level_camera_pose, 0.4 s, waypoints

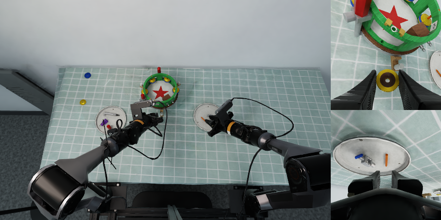R 205 802 290, -47 71 51, -73 0 -68, 20. L -56 753 289, 32 73 60, 92 -39 -2, 31. Camera 851, 0 92 39, 100 0 0
R551701322453571551427500432020 L486688322532573560592461498031

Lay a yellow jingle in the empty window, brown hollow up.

R552701322454573551426501433020 L482689326530561573595486473021
